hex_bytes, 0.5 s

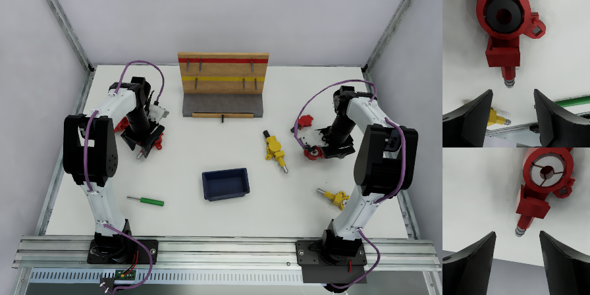R 387 885 495, -4 100 -7, -25 5 97, 54. L -272 885 497, 1 100 -4, 86 -3 -50, 54. Camera 938, 0 87 50, 100 0 0

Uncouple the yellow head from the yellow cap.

80680A7F77FF80A8126618097F37F97FA81B800679
